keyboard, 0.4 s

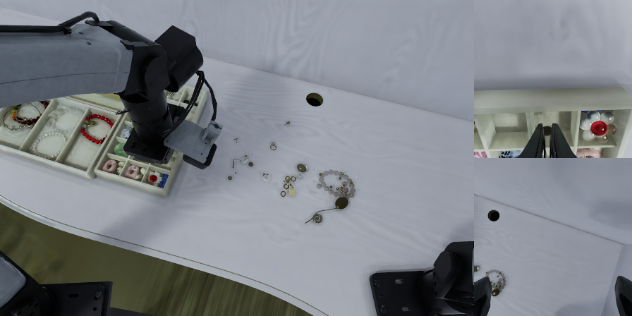R 372 261 327, -1 89 46, 100 -2 5, 98. L -113 530 280, 1 100 1, -28 1 -96, 8. Camera 567, 3 89 46, 100 -3 0

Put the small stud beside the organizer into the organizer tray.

L> f1 x5
